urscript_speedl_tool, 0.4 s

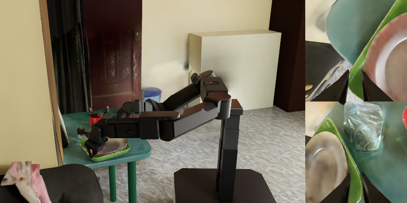R -228 767 1599, -57 72 -41, 1 50 86, 20. L -280 764 1367, -30 93 21, 43 -7 90, 22. Base. Camera 813, 0 34 94, 100 0 0

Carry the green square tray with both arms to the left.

speedl(in_tool([0.009, -0.006, -0.019, 0.01, -0.01, 0.00]), a=5) # right
rq_move(200) # right
speedl(in_tool([-0.002, -0.015, -0.020, 0.00, -0.01, -0.01]), a=5) # left
rq_move(199) # left
set_base([0.000, 0.000, 0.000])
